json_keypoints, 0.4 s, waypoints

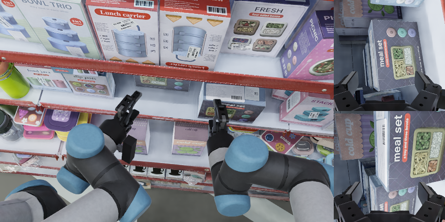R 416 -85 488, 91 13 -39, -39 -1 -92, 77. L 416 144 486, 87 -37 -32, -30 11 -95, 77. Camera 78 31 1291, 38 3 -93, 11 -99 2
{"right": {"points": [306.2, -99.9, 534.7, 434.6, -84.3, 532.0, 396.5, -85.5, 443.1]}, "left": {"points": [311.3, 188.3, 524.0, 401.7, 149.1, 440.0, 430.4, 138.4, 532.1]}}

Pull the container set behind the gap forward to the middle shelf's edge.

{"right": {"points": [368.7, -30.4, 541.7, 497.9, -25.7, 539.4, 460.3, -29.5, 450.3]}, "left": {"points": [367.0, 231.1, 527.6, 462.7, 199.9, 446.2, 487.5, 185.2, 538.9]}}
